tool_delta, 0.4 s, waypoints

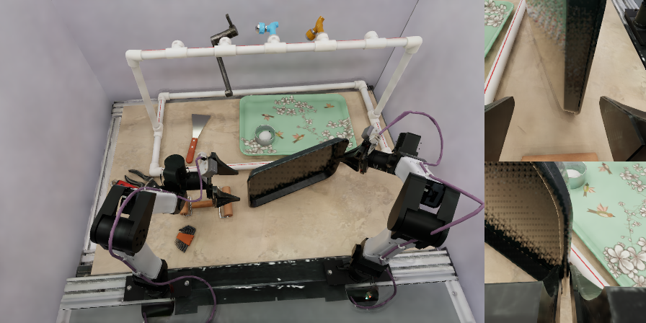R 316 841 518, -82 25 51, 53 1 85, 8. L -40 839 420, 100 5 8, 8 -4 -100, 89. Camera 971, -2 86 51, 100 2 0

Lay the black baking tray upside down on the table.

R502502497498503501492 L502515505490505503501
